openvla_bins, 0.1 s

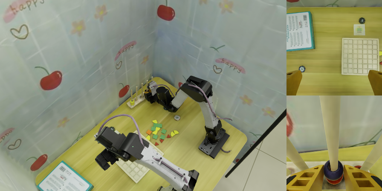R 29 -24 1466, -59 -37 71, 77 -51 38, 26. L -133 234 939, -37 27 89, 66 -59 45, 94. Camera 1211, 0 -60 -80

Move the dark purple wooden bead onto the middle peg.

127 124 123 128 128 129 58 128 128 128 128 128 128 255
